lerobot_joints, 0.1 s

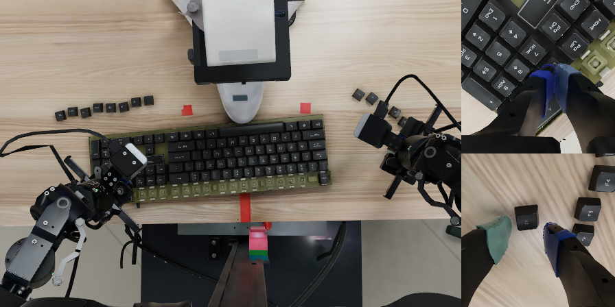R joints 20 61 -64 84 29 17 -29, 213 -268 23, 17 -1 -98, 86 -48 16, 25. L joints 19 -50 18 102 -26 -17 43, 154 211 40, 19 -19 -96, -71 -70 -1, 0. Camera 147 -7 853, 7 4 -100, -1 -100 -4
{"right_j1.pos": 19.7, "right_j2.pos": 60.9, "right_j3.pos": -63.8, "right_j4.pos": 83.6, "right_j5.pos": 28.6, "right_j6.pos": 16.5, "right_j7.pos": -29.5, "right_grip.pos": 25, "left_j1.pos": 18.8, "left_j2.pos": -50.3, "left_j3.pos": 17.9, "left_j4.pos": 102.0, "left_j5.pos": -25.8, "left_j6.pos": -16.6, "left_j7.pos": 43.4, "left_grip.pos": 0}

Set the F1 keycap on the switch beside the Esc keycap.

{"right_j1.pos": 21.0, "right_j2.pos": 59.5, "right_j3.pos": -64.8, "right_j4.pos": 80.5, "right_j5.pos": 26.8, "right_j6.pos": 19.9, "right_j7.pos": -27.7, "right_grip.pos": 26, "left_j1.pos": 18.8, "left_j2.pos": -50.3, "left_j3.pos": 17.9, "left_j4.pos": 102.0, "left_j5.pos": -25.8, "left_j6.pos": -16.6, "left_j7.pos": 43.4, "left_grip.pos": 0}
